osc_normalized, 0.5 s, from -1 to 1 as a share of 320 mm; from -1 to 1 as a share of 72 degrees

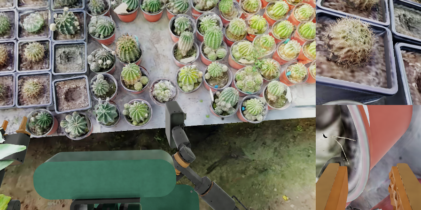R 395 -101 120, 61 16 -77, -78 0 -62, 17. L 345 424 241, 92 -1 -38, 10 -95 28, 72. Camera 222 -56 1101, 19 -1 -98, -2 -100 0

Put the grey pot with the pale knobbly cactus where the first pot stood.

[0.032, 0.013, -0.023, -0.003, 0.004, 0.003, 0.52, 0.000, 0.000, 0.000, 0.000, 0.000, 0.000, -1.00]
